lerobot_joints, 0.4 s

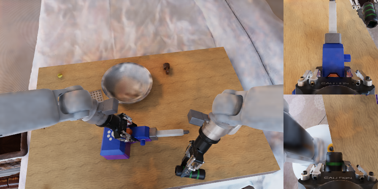R joints -116 -55 50 108 80 -15 -49, 277 -148 164, -41 38 -83, 88 -8 -47, 36. L joints 138 46 -82 -104 -64 14 31, 408 9 169, -3 -61 -79, -100 5 0, 42. Camera 86 -6 977, 53 0 -85, 0 -100 0
{"right_j1.pos": -116.3, "right_j2.pos": -54.5, "right_j3.pos": 49.6, "right_j4.pos": 107.5, "right_j5.pos": 79.8, "right_j6.pos": -15.2, "right_j7.pos": -48.8, "right_grip.pos": 35, "left_j1.pos": 137.7, "left_j2.pos": 46.3, "left_j3.pos": -82.5, "left_j4.pos": -104.2, "left_j5.pos": -63.6, "left_j6.pos": 14.3, "left_j7.pos": 30.6, "left_grip.pos": 42}

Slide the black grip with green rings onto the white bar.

{"right_j1.pos": -121.3, "right_j2.pos": -55.0, "right_j3.pos": 49.7, "right_j4.pos": 95.8, "right_j5.pos": 87.5, "right_j6.pos": -19.1, "right_j7.pos": -62.8, "right_grip.pos": 22, "left_j1.pos": 130.2, "left_j2.pos": 49.5, "left_j3.pos": -79.8, "left_j4.pos": -104.8, "left_j5.pos": -56.4, "left_j6.pos": 17.3, "left_j7.pos": 39.8, "left_grip.pos": 28}
